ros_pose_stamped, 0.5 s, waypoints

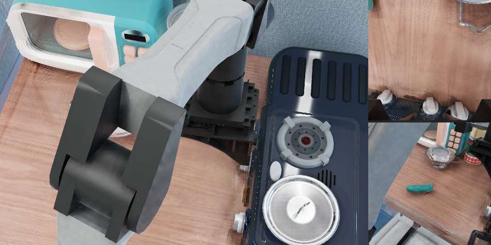R 366 -169 48, -24 -3 -97, 97 5 -25, 40. Camera -11 -161 793, 47 10 -88, 21 -98 0
pose: {position: {x: 0.3657, y: -0.1688, z: 0.0483}, orientation: {x: -0.683, y: -0.719, z: 0.096, w: 0.079}}
gripper: {position: 0.0398}

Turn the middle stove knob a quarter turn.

pose: {position: {x: 0.3607, y: -0.1707, z: 0.0237}, orientation: {x: -0.680, y: -0.717, z: 0.109, w: 0.104}}
gripper: {position: 0.0395}
